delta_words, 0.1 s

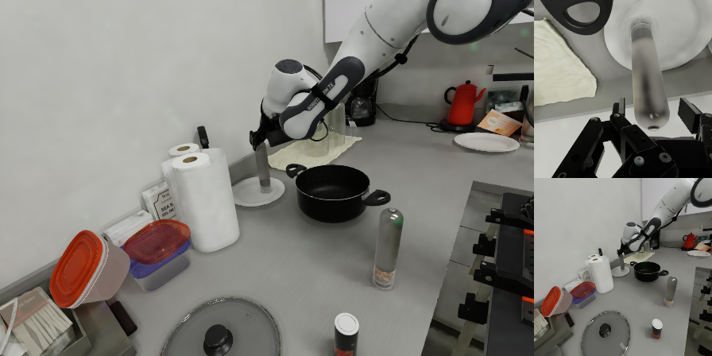R -49 352 918, -29 82 49, -86 0 -51, 65. Camera 549, -5 46 88, 99 11 0

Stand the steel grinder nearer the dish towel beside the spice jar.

R left 9 down 12 away 11 tipaway 0 close 1
